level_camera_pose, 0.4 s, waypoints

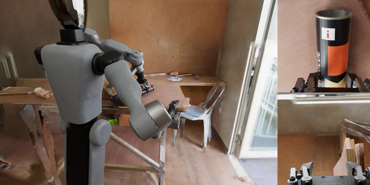R 241 480 1018, 54 0 84, 0 100 0, 59. L 47 499 1314, 25 93 27, -74 0 67, 47. Camera 572, 0 36 93, 100 1 0
R560620504554500584500600500059 L512625579525593527426500567047

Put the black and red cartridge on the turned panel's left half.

R560620504554500584500600500060 L512624579525593527426500567070
